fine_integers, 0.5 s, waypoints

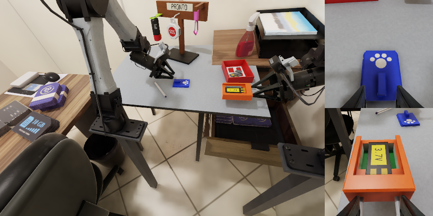R 220 -156 55, -3 91 -42, 100 3 -2, 40. L 307 179 42, 7 -83 -55, -100 -8 0, 31. Camera -241 4 438, 62 29 -73, 28 -95 -14
22019,-15644,5482,-14990,-15242,-9449,4025,30657,17880,4229,16975,-15719,9151,3068

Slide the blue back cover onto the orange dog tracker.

22013,-15643,5477,-14991,-15241,-9448,0,30891,15556,1145,16834,-15580,9213,2964
